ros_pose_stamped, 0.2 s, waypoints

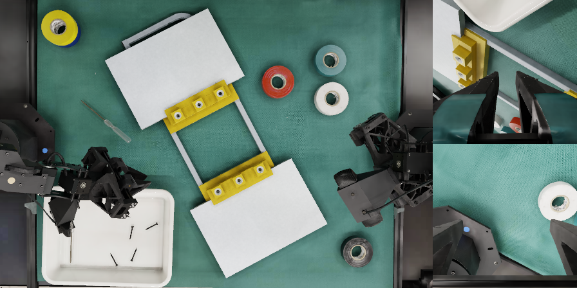R 1 -267 220, -1 6 -100, 83 56 2, 70. L -64 161 98, -12 -61 -78, 66 54 -52, 14. Camera 33 20 884, -2 -2 -100, 2 -100 2
right_pose: {position: {x: 0.0013, y: -0.2672, z: 0.2196}, orientation: {x: -0.469, y: -0.883, z: -0.024, w: 0.019}}
right_gripper: {position: 0.0702}
left_pose: {position: {x: -0.0637, y: 0.1613, z: 0.0984}, orientation: {x: 0.353, y: 0.876, z: -0.323, w: 0.061}}
left_gripper: {position: 0.0141}

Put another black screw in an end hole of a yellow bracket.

right_pose: {position: {x: 0.0014, y: -0.2673, z: 0.2195}, orientation: {x: -0.470, y: -0.882, z: -0.024, w: 0.020}}
right_gripper: {position: 0.0697}
left_pose: {position: {x: -0.1034, y: 0.1966, z: 0.0901}, orientation: {x: 0.591, y: 0.765, z: -0.242, w: 0.084}}
left_gripper: {position: 0.0142}
